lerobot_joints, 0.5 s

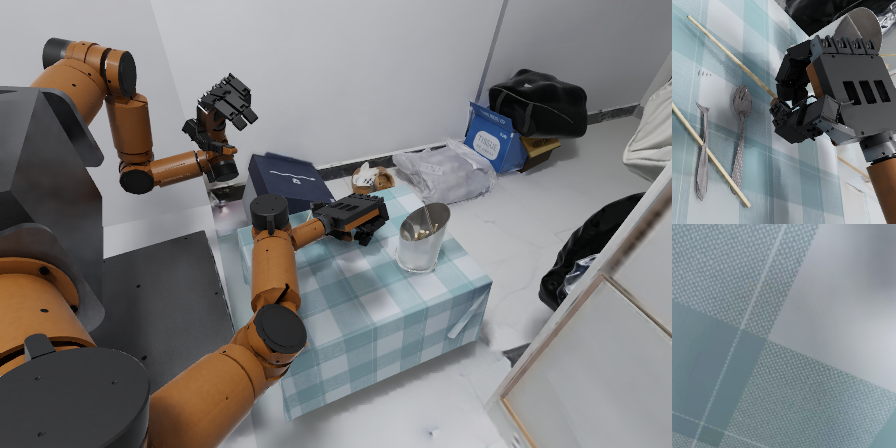R joints 157 -105 23 42 147 58 70, 588 -37 31, 10 -16 -98, -95 28 -14, 10, tips -95 -83 140, -82 -94 136, -53 -103 135, -37 -90 43, -19 -109 35. L joints -81 -101 -108 108 -142 -78 -60, 340 167 305, 29 -82 -50, 59 -26 77, 84, tips -95 67 155, -127 154 153, -103 174 151, -37 90 43, -19 109 35. Camera 223 -673 794, 30 65 -70, 91 -42 0
{"right_j1.pos": 156.6, "right_j2.pos": -105.1, "right_j3.pos": 23.0, "right_j4.pos": 41.6, "right_j5.pos": 147.5, "right_j6.pos": 58.4, "right_j7.pos": 69.5, "right_grip.pos": 7, "right_thumb_x.pos": -94.9, "right_thumb_y.pos": -82.7, "right_thumb_z.pos": 139.6, "right_index_x.pos": -82.3, "right_index_y.pos": -93.5, "right_index_z.pos": 136.5, "right_middle_x.pos": -53.5, "right_middle_y.pos": -103.3, "right_middle_z.pos": 134.9, "right_ring_x.pos": -36.8, "right_ring_y.pos": -90.0, "right_ring_z.pos": 42.9, "right_little_x.pos": -18.8, "right_little_y.pos": -108.8, "right_little_z.pos": 34.9, "left_j1.pos": -81.1, "left_j2.pos": -100.6, "left_j3.pos": -108.2, "left_j4.pos": 107.9, "left_j5.pos": -141.9, "left_j6.pos": -77.7, "left_j7.pos": -59.9, "left_grip.pos": 56, "left_thumb_x.pos": -95.5, "left_thumb_y.pos": 67.0, "left_thumb_z.pos": 155.0, "left_index_x.pos": -126.9, "left_index_y.pos": 153.9, "left_index_z.pos": 152.5, "left_middle_x.pos": -103.0, "left_middle_y.pos": 174.3, "left_middle_z.pos": 150.7, "left_ring_x.pos": -36.6, "left_ring_y.pos": 90.4, "left_ring_z.pos": 42.9, "left_little_x.pos": -18.8, "left_little_y.pos": 109.4, "left_little_z.pos": 34.7}

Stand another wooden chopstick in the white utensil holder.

{"right_j1.pos": 156.2, "right_j2.pos": -105.3, "right_j3.pos": 25.2, "right_j4.pos": 42.0, "right_j5.pos": 146.3, "right_j6.pos": 58.1, "right_j7.pos": 68.1, "right_grip.pos": 6, "right_thumb_x.pos": -94.3, "right_thumb_y.pos": -82.1, "right_thumb_z.pos": 140.4, "right_index_x.pos": -82.4, "right_index_y.pos": -93.6, "right_index_z.pos": 136.4, "right_middle_x.pos": -53.7, "right_middle_y.pos": -103.6, "right_middle_z.pos": 135.1, "right_ring_x.pos": -37.1, "right_ring_y.pos": -90.2, "right_ring_z.pos": 42.3, "right_little_x.pos": -19.1, "right_little_y.pos": -109.2, "right_little_z.pos": 34.7, "left_j1.pos": -81.1, "left_j2.pos": -100.6, "left_j3.pos": -108.2, "left_j4.pos": 107.9, "left_j5.pos": -141.9, "left_j6.pos": -77.7, "left_j7.pos": -59.9, "left_grip.pos": 56, "left_thumb_x.pos": -94.7, "left_thumb_y.pos": 67.8, "left_thumb_z.pos": 154.2, "left_index_x.pos": -127.2, "left_index_y.pos": 154.2, "left_index_z.pos": 152.4, "left_middle_x.pos": -103.6, "left_middle_y.pos": 175.0, "left_middle_z.pos": 150.5, "left_ring_x.pos": -36.6, "left_ring_y.pos": 90.4, "left_ring_z.pos": 43.0, "left_little_x.pos": -18.8, "left_little_y.pos": 109.4, "left_little_z.pos": 34.8}
